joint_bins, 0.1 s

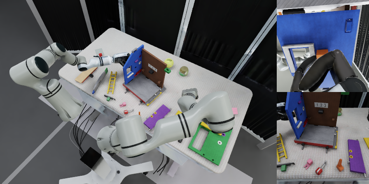R joints 56 -56 9 -104 -11 28 -77, 420 -287 97, -27 -6 -96, 86 43 -27, 37, tips -17 94 114, -33 125 135, -29 87 77, -41 86 60, -60 81 54. L joints -42 -98 -10 -46 101 56 -82, 471 123 132, -13 -98 11, 99 -13 8, 26, tips 16 94 111, 41 116 138, 36 84 80, 48 85 63, 64 81 53. Camera -136 -338 976, 46 31 -83, 57 -82 0

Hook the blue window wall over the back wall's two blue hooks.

128 128 128 128 128 128 128 104 128 128 128 128 128 128 128 128 128 128 128 128 128 128 128 128 128 128 128 129 129 128 0 128 128 128 128 128 128 128 128 128 128 128 128 128 128 128
